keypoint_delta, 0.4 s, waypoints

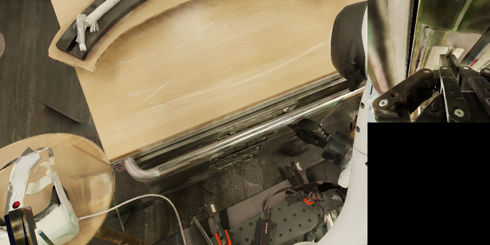R 244 904 303, -83 7 56, 13 99 7, 8. Camera 798, 0 95 31, 100 0 0

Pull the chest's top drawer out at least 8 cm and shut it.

R500499500498490500501511501
